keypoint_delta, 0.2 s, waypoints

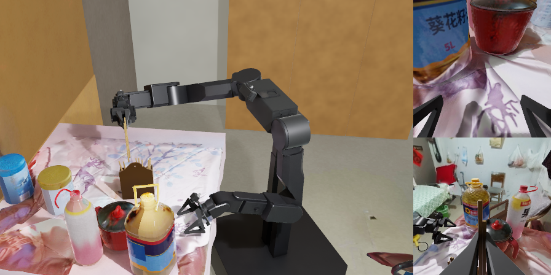R -323 919 1423, 23 9 -97, -97 0 -23, 8. L -90 1207 1181, -88 38 -28, -31 -1 95, 99. Base. Camera 1270, 0 56 83, 100 0 0

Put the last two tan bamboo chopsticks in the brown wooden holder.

R499516498492500498508499501 L500500500499500500499500500 B500500500
